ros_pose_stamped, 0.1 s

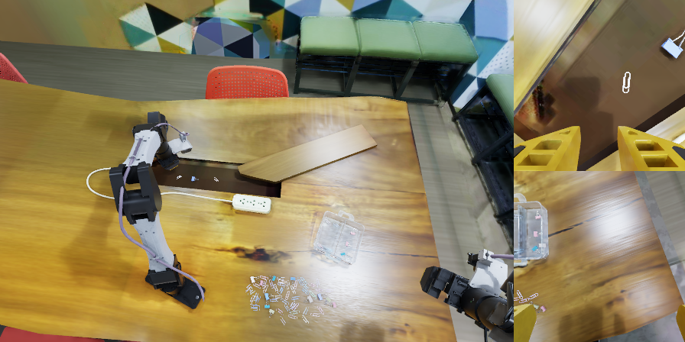R 276 -354 311, 46 1 -89, 0 -100 -1, 94. L 363 570 87, 16 14 -98, -45 -87 -19, 24. Camera -1 6 968, 46 23 -86, 45 -89 0
right_pose: {position: {x: 0.2756, y: -0.3536, z: 0.3110}, orientation: {x: -0.972, y: 0.003, z: -0.235, w: 0.006}}
right_gripper: {position: 0.0940}
left_pose: {position: {x: 0.3631, y: 0.5701, z: 0.0870}, orientation: {x: -0.966, y: 0.238, z: -0.060, w: 0.085}}
left_gripper: {position: 0.0241}

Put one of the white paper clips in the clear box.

right_pose: {position: {x: 0.2757, y: -0.3535, z: 0.3112}, orientation: {x: -0.972, y: 0.002, z: -0.236, w: 0.006}}
left_pose: {position: {x: 0.3663, y: 0.5667, z: 0.0600}, orientation: {x: -0.965, y: 0.252, z: -0.047, w: 0.060}}
